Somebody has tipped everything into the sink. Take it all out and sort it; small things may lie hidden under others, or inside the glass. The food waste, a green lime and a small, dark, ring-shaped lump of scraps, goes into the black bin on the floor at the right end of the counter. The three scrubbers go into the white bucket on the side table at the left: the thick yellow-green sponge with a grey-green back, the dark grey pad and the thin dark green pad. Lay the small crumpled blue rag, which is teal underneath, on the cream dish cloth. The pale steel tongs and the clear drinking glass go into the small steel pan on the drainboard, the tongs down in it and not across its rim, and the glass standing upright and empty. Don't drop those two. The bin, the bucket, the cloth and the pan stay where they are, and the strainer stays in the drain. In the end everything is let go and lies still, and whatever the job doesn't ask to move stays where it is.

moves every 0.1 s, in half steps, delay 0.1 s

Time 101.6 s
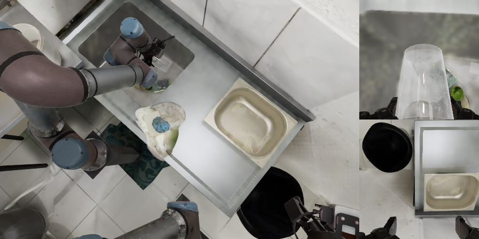C580 R582634225528589536423499564088 L474750376517598514445521419074

R500424500 L653332417571536537490
R500448500 L662342412572536544490
R500468500 L666348407572534548490
R500482500 L673356403572534551490
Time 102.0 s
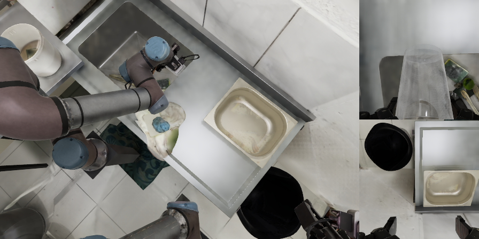C580 R582626225528589536423499564088 L492732366504592540429531436074

R500492500 L680362399569532555490
R500496500 L684372394566530557490
L688380390564526558490
L692396385558524556490
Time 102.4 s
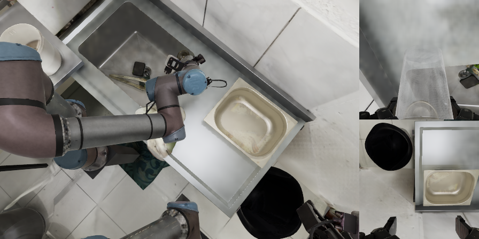C580 R582625225528589536423499564088 L513716354490576564415527454074

L696404380554520556490
L700420378549518552490
L702432374544514551490
L703454372538510545490
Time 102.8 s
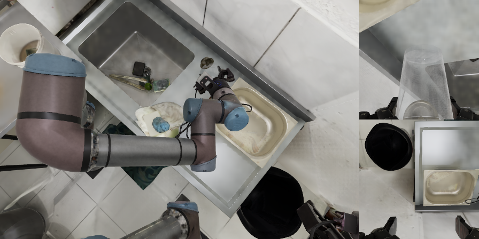C580 R582625225528589536423499564088 L537706340480557580407515466074

L702472370533508541490
L685506377526506533490
L670536386520504526490
L628578413515504517490
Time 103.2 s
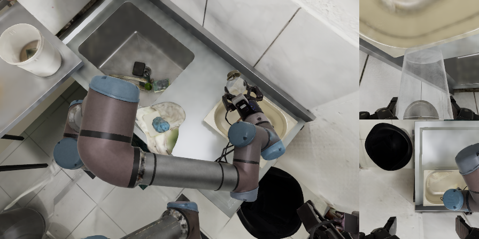C580 R582625225528589536423499564088 L560704325474542587405503470074

L589610438509502511490
L553632464506502506490
L530642480
L516628491
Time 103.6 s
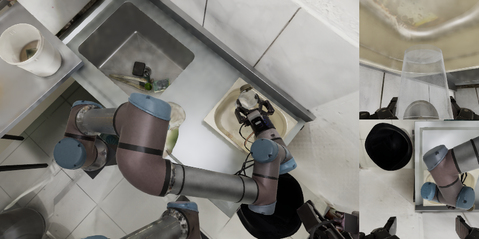C580 R582625225528589536423499564088 L570717318473538589404500471074

L509612495
L503588498
L502568499
L502544499
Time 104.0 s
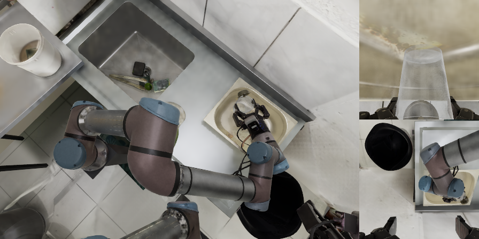C580 R582625225528589536423499564088 L571730318473537589404500471074

L502526499
L502514499
L502506499
L502506499
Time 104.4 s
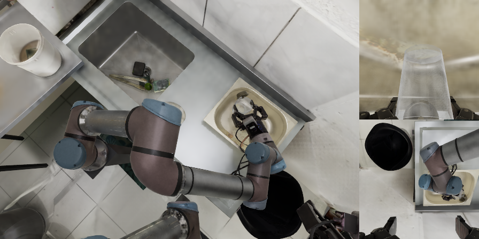C580 R582625225528589536423499564088 L571733318473537589404500471074

L502506499
L502506499
L500504500
L500504500
L500504500
L500504500
L500504500
L500504500
L500504500
L500504500500500500514
L502504499500500500514
L502504499500500500514
L502504499500498500514
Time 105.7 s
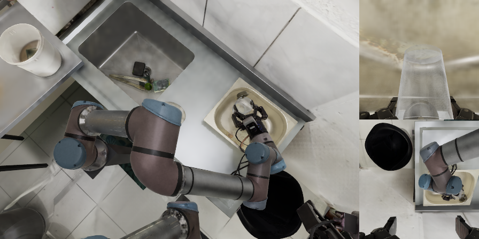C580 R582625225528589536423499564088 L571733318473537589404500472074

L502504499500498500514
hold
hold
hold
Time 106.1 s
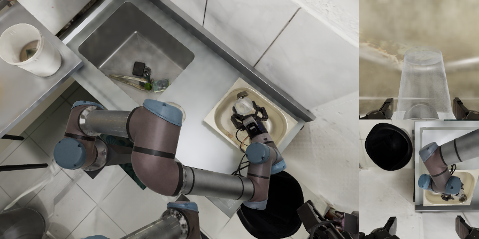C580 R582625225528589536423499564088 L572733317473537589404500471088

hold
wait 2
L504472479
L511444456
L519416433
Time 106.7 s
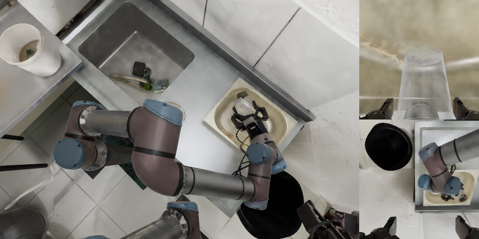C580 R582625225528589536423499564088 L572732317472537589404499470088

L525392416
L505384421498500497500
L484382428
L435396457494498490500
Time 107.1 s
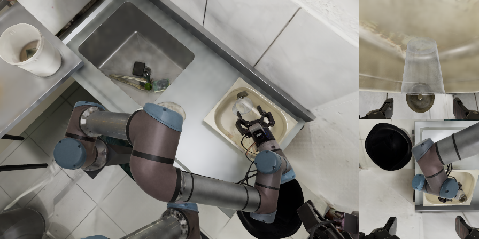C580 R582625225528589536423499564088 L573720308472537589404500470088

L392410482491496484500
L351442518485490474500
L320468545480486466500
L306500568474480455500
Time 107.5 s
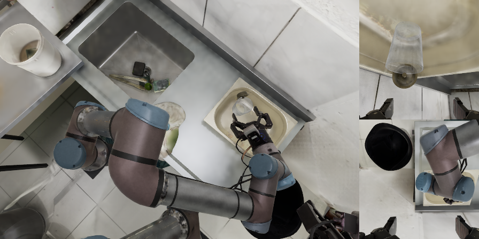C580 R582625225528589536423499564088 L560710306473543586405506468088

L297524584469474447500
L297546593463466441500
L300560599458460436500
L304572601455452431500
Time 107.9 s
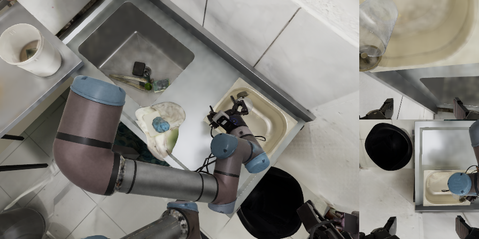C580 R582625225528589536423499564088 L536714317475560576413521455088

L310580602451446429500
L314590602450438430500
L319596602445430430500
L323602602445424435500
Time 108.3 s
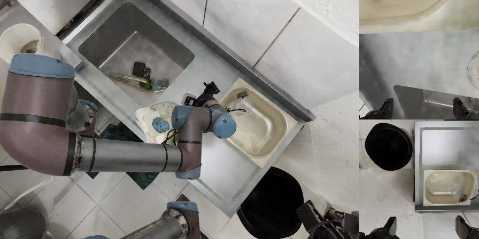C580 R582625225528589536423499564088 L513724330480581555435531431088

L328606601443420438500
L331612599443416443500
L335616599442414448500
L339622597443414455500
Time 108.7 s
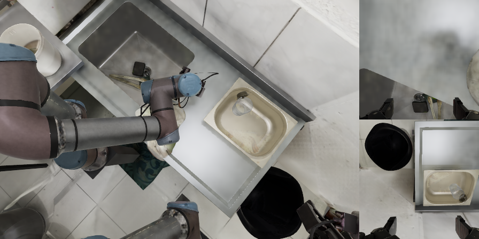C580 R582625225528589536423499564088 L490739344489596524475521405088

L341630596443416462500
L346638593444420468500
L349644591447424473500
L355654585451430480500
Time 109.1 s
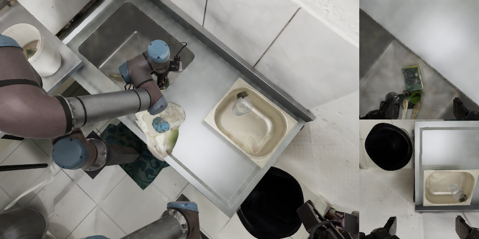C580 R582625225528589536423499564088 L473754354497600501507501400088

L363662583456436484500
L375674571461446488500
L386686562467454491500
L412682540475468494500
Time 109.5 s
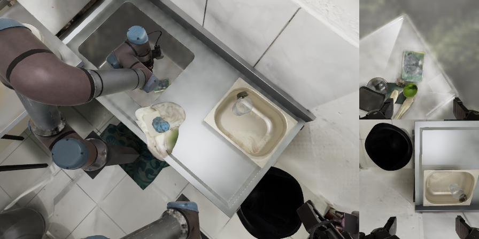C580 R582625225528589536423499564088 L457774364505598483531482407088

L436676521484478496500
L461650504490488499500
L482626492495494499500
L492586491
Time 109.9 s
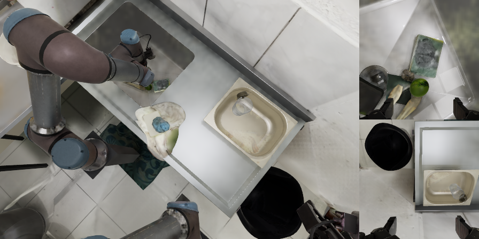C580 R582625225528589536423499564088 L450794366508597477539476411088

L498552492
L500528496
L499512498
L500506500
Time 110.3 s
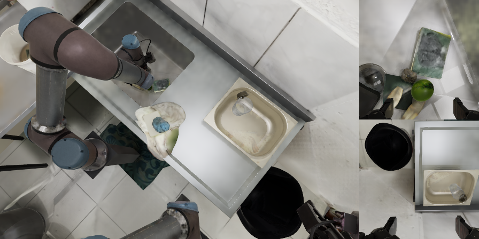C580 R582625225528589536423499564088 L450800365509597476539475412088

hold
hold
hold
hold
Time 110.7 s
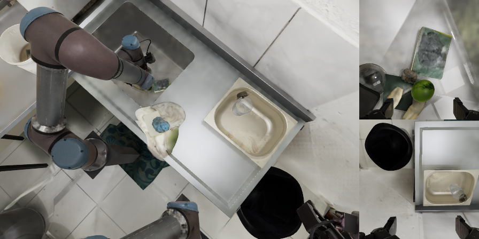C580 R582625225528589536423499564088 L450801365509597477540475412088

hold
L503524494498498501475
L507548484498498501475
L509568481498498501475
L511582475
